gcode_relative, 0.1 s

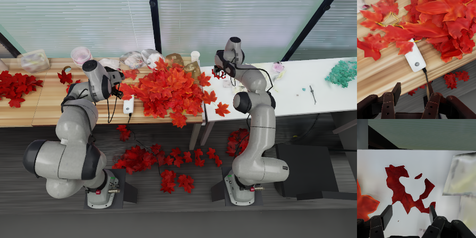R 791 -387 34, 0 4 -100, 10 -99 -4, 69. L 469 328 258, 15 -8 -99, -44 -90 0, 51. Camera -175 -14 1323, 41 -3 -91, -2 -100 2

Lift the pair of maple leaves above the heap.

T1 G91 G1 X-10.8 Y4.8 Z2.2 A-0.2 B0.0 C-2.0 S53.8
T2 G91 G1 X0.0 Y0.0 Z0.0 A0.0 B0.0 C0.0 S51.9
